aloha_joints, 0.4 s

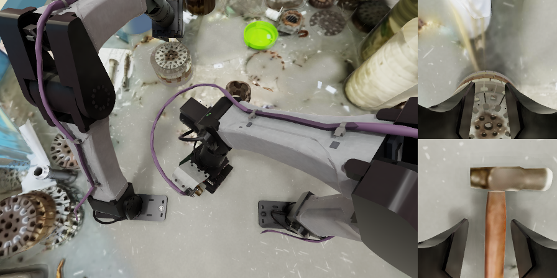R joints 52 96 54 -51 -35 -93, 103 18 24, -49 31 -82, 57 82 -3, 55. L joints -9 126 108 -36 -4 -6, 534 149 91, 59 -3 -81, -5 -100 0, 40. Camera 40 -11 546, 30 5 -95, 5 -100 -4
[-0.165, 2.198, 1.882, -0.628, -0.070, -0.096, 0.46, 0.916, 1.681, 0.945, -0.891, -0.609, -1.619, 0.64]

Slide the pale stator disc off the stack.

[-0.168, 2.070, 1.677, -0.686, -0.058, -0.102, 0.46, 0.915, 1.680, 0.933, -0.844, -0.608, -1.599, 0.64]
